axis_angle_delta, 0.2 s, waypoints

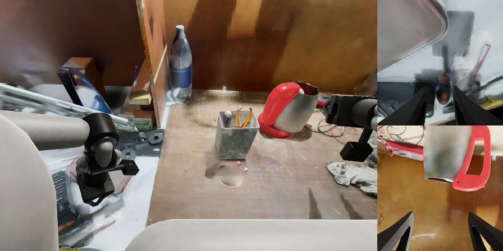R 431 -326 258, 82 -17 -54, 17 98 -6, 62. L 275 317 62, -19 29 -94, -82 -57 -1, 29. Base. Camera 66 61 567, 70 0 -72, 0 -100 0

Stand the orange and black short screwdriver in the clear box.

right position: 0.0 0.0 0.0; rotation: 0.23 -0.74 -0.63 0.1; gripper: 6.3
left position: -0.3 -0.3 -1.6; rotation: -0.30 0.95 -0.07 0.7; gripper: 2.9
base: 0.0 0.0 0.0
